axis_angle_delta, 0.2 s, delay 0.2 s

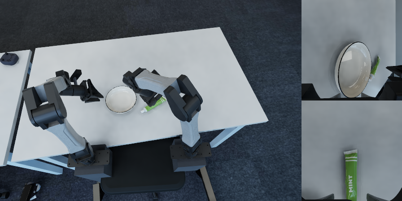R 275 -69 92, 27 -45 -85, -85 -52 1, 62. L 304 206 94, 29 -72 -63, 1 -66 75, 40. Camera -176 -42 916, 48 -3 -88, -7 -100 0

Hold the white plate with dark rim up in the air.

right position: -0.3 0.0 -0.4; rotation: -0.65 0.76 0.01 0.9; gripper: 6.2
left position: -0.2 0.0 -0.2; rotation: -0.55 0.83 -0.08 0.4; gripper: 4.1
